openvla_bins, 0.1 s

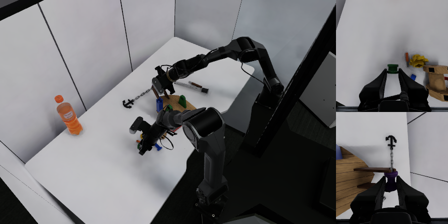R -51 -132 1141, -52 22 83, -52 -85 -10, 24. L -106 147 1000, -45 54 71, 36 -61 70, 29. Camera 937, 0 -62 -78

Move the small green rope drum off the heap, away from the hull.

128 128 128 128 128 128 35 128 134 136 128 128 128 40
